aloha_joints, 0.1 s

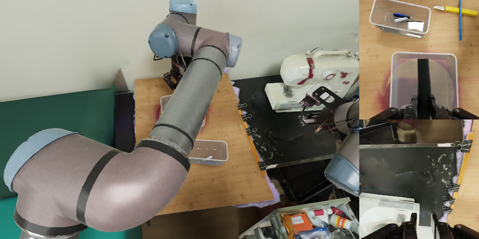R joints 41 -92 125 -152 -70 -41, 516 -453 227, 57 -11 -81, 5 99 -10, 25. L joints 58 -38 39 -83 -94 -28, 735 -104 165, -14 1 -99, 4 100 1, 21. Camera 189 5 785, 57 -10 -82, -17 -99 1
[1.015, -0.669, 0.674, -1.441, -1.634, -0.491, 0.25, 0.718, -1.607, 2.176, -2.644, -1.216, -0.723, 0.28]

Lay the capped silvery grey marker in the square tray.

[1.018, -0.654, 0.688, -1.472, -1.634, -0.488, 0.00, 0.718, -1.607, 2.176, -2.645, -1.216, -0.723, 0.28]
